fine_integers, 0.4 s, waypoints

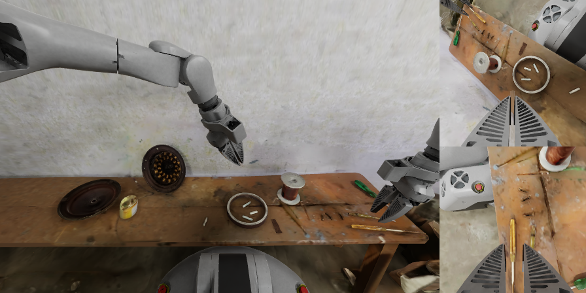R 286 -503 79, 2 18 -98, 99 -12 0, 34. L 387 -26 233, 20 -37 -91, -54 73 -42, 7. Base. Camera -126 27 595, 86 2 -51, 1 -100 -2
28563,-50320,7945,-22564,-19984,-1976,3385,38694,-2612,23311,-9215,28525,-6494,700,0,0,0

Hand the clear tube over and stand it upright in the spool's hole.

28542,-50325,7927,-22562,-19975,-1954,3602,30729,-6840,27059,873,28447,-6294,390,0,0,-3
